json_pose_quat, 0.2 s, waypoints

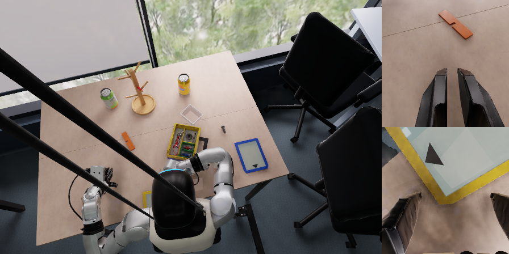R 149 39 33, -22 11 -97, 47 88 0, 72. L 238 290 101, 83 -16 -54, -19 -98 0, 10. Camera -87 -39 1041, 46 -3 -89, -11 -99 -2
{"right": {"position": [0.149, 0.039, 0.033], "rotation": [0.120, -0.240, -0.963, -0.028], "gripper": 0.072}, "left": {"position": [0.238, 0.290, 0.101], "rotation": [0.045, 0.873, -0.083, 0.479], "gripper": 0.010}}

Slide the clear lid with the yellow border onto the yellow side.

{"right": {"rotation": [0.122, -0.238, -0.963, -0.026], "gripper": 0.068}, "left": {"position": [0.235, 0.288, 0.099], "rotation": [0.046, 0.873, -0.082, 0.480], "gripper": 0.011}}
